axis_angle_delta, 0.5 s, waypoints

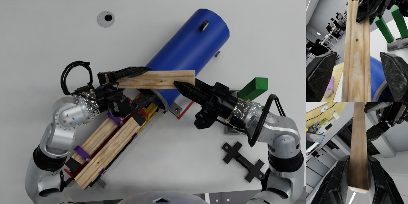R 290 -52 292, 53 85 -4, -63 43 65, 19. L 293 14 277, 34 -93 -15, -75 -17 -63, 57. Camera 123 12 839, 23 -1 -97, -4 -100 0

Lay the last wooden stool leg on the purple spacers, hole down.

right rotation: -0.79 0.12 -0.61 0.1; gripper: 0.4
left position: 0.5 -1.1 -0.3; rotation: 0.64 -0.04 0.77 0.4; gripper: 5.5
